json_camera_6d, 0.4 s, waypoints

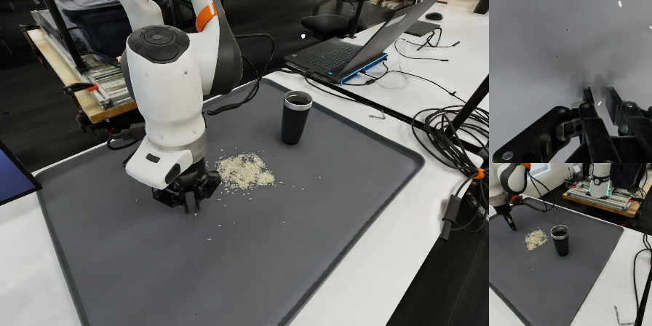R -116 94 521, -6 68 73, 94 -21 27, 19. Camera 463, 2 -69 -72
{"arm": {"position": [-0.116, 0.094, 0.521], "rotation": [-0.340, -0.698, 0.631, 0.939, -0.212, 0.271], "gripper": 0.019}}

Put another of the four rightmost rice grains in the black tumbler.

{"arm": {"position": [-0.110, 0.106, 0.522], "rotation": [-0.344, -0.685, 0.642, 0.939, -0.234, 0.252], "gripper": 0.019}}
